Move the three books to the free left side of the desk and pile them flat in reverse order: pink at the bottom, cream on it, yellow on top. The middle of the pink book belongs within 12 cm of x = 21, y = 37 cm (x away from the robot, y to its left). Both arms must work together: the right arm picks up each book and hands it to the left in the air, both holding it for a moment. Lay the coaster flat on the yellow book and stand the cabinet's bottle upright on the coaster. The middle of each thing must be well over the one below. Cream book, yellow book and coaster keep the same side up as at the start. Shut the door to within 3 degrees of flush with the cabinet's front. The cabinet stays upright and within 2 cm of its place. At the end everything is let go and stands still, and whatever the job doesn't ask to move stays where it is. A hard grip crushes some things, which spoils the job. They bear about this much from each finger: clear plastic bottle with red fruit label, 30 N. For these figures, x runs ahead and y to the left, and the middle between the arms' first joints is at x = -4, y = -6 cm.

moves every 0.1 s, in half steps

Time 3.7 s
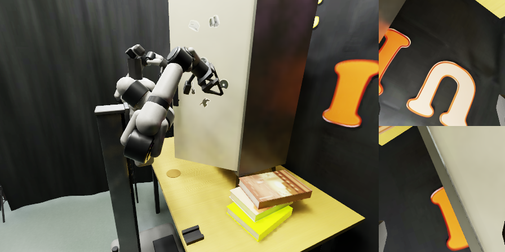C520 R531529435572563529496462592089e465559366 L483526551574561529438543566089e389560553

R501514498512492507460 L513508479507514503500
R502528494525484512460 L525518458513530505500
R504536491533482515460 L532522446515538506500
R504534491533482515460 L532522446517536507500
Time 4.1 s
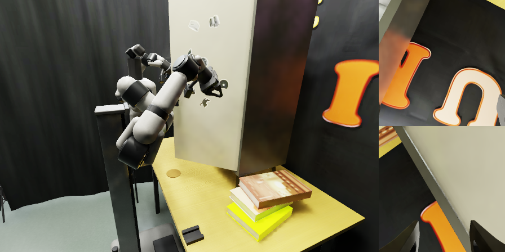C520 R532535435562563547489447584030e461564366 L487529544577560521451536579089e391558555

R501534492531482515462e478542511 L534522447517536507500
R502534490531482515478e484540513 L535524445517538507500
R500528494532482513500 L537526441517538507500
R500528496531482515500 L540526438517536507500
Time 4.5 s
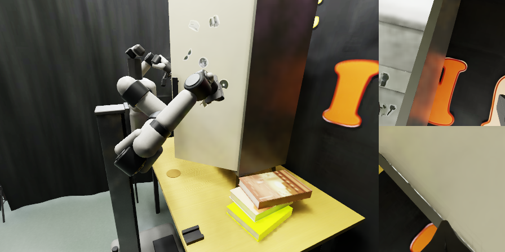C520 R532542435547557568486429569000e458571368 L495533533579561508472524593089e395553559

R500520494520490510500 L526518461511522504500
R497520497519494507500e493528512 L526518463511520504500
R495524502522490509500e491534516 L536522452512524503500
R497526501522490511500 L536526448511526504500
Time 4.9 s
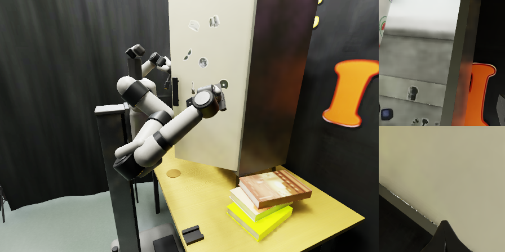C520 R532548435536550579488419557000e456576370 L501536525578562501486516598089e400545563

R495524502519492507500 L537524450509522504500
R493530506520494508500 L544522451510520502500
R494538504521494513500 L547528443512524503500
R496522500512496507500 L530522463507516503500
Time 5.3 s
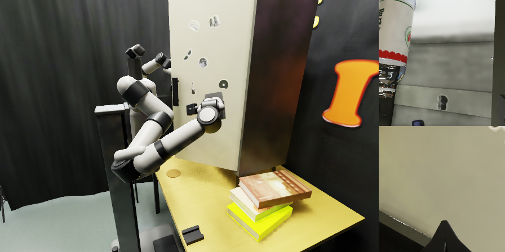C520 R531552436529541586491411545000e453579372 L509539516578562495499510600089e406537566

R494524504512498507500e492530520 L530522463506514502500
R492532510518496509500e487538527 L542522454506516500500
R490542513519496512500 L548530444509518504500
R493524506513498505500 L530524463507512503500e548476500
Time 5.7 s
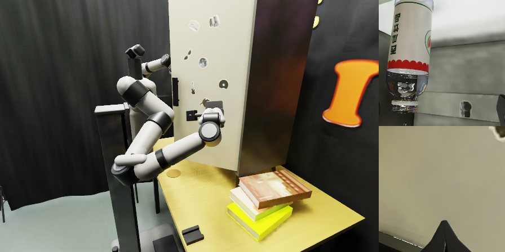C520 R529559438523533592497406534000e451585376 L517543507577562490510504599089e416527567

R489528511514498508500 L530522463506512502500e550484499
R487538516517498511500 L542530459503514503500
R484550519520498515500 L549538447507520505500
R489530511514500508500e481530531 L531522461506514502500
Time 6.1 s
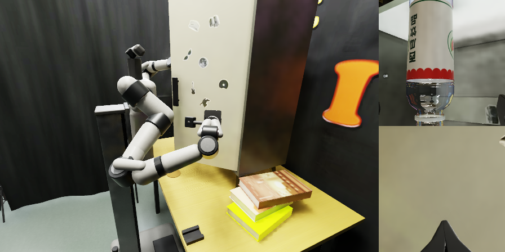C520 R527567442518524595505403523000e447589379 L525547499576563485520499598089e426522566

R487536516513500510500e476536538 L513512484
R481548525518500514500 L503506497
R481552527517500516500
R480550522520502515500
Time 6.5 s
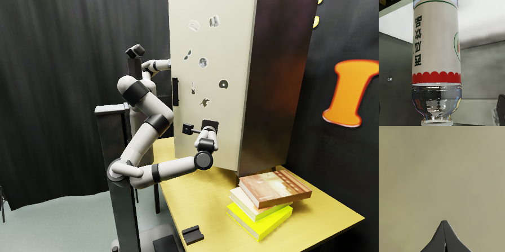C520 R523576447515514598515402511000e441595387 L526548498576563485521498598089e428520566

R480554529522502515500
R481554527519502516500
R482552523519502516500e469526555
R482554523519502516500e472526558
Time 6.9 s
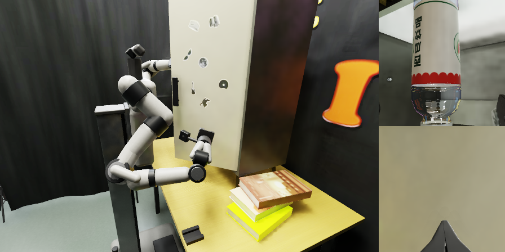C520 R519586454513500599526403497000e436600395 L526548498576563484521499598089e428520566

R485554522517502516500
R491532511510502508500
R493526508508502507500
R491528511508500507500
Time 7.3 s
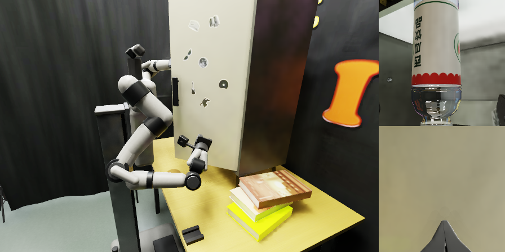C520 R517593457513494599533406490000e433602401 L526548498576564484521499598089e428520566

R491530511510502508500
R495522507509502506500e491508527
R495518507507502505500
R496516505505502504500
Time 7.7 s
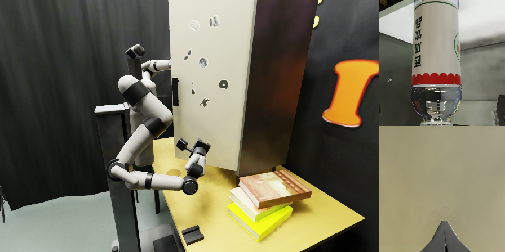C520 R515597459514488598537409484000e431603405 L526548498576564484521499598089e428520566

R496514505503502503500
R496516505503500503500
R493516506503500503500
R496514505503502503500
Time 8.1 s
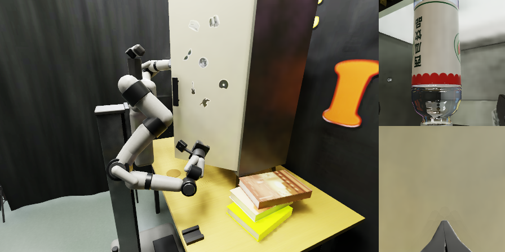C520 R514599460514486598539410482000e431604406 L526548498576564484521499598089e428520566

R497508501
R498506499
R501504498
R501504498
R501504498
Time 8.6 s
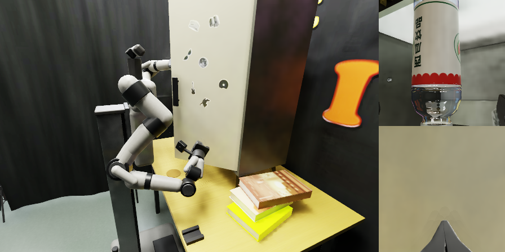C520 R514600460515486598540410481000e431604407 L526548498576564484521499598089e428520566

hold
hold
hold
L526512493
L551524486
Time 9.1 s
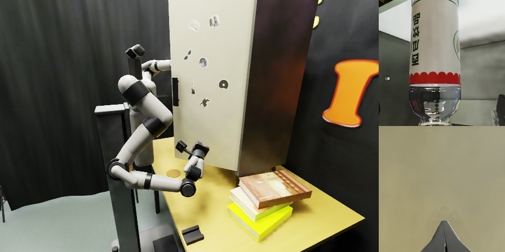C520 R514600460515486598540410481000e430604407 L530549497576563484521499598089e431519565

L538524487
L535524482
L552524482
L540522486
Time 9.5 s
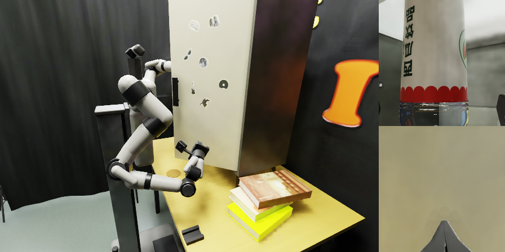C520 R514600460515486598540410481000e430604407 L539554495576563484521499598089e440517563

L530522484
L540516486
L546516488e541472478
L538516485e538468476
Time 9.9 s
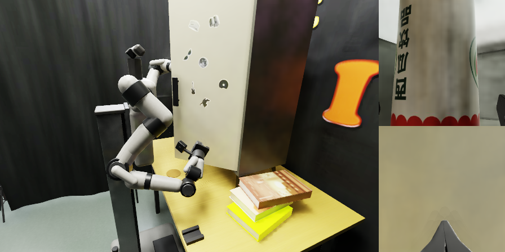C520 R514600460515486598540410481000e430604407 L547558493575564484521500598089e447514560

L522502489503502499495
L507492492501502498495
L499496497500502500492
L499496497500502500492
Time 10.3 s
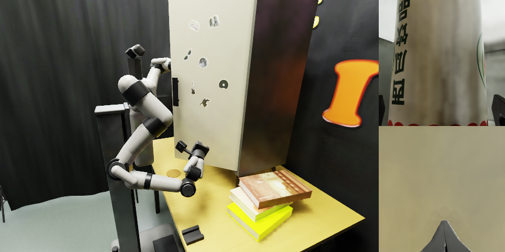C520 R514600460515486598540410481000e430604407 L549558492575564483522500598080e449512559

L501496498503500499492
L500496500503500499492
L498496499500500500492
L499498502500500500492
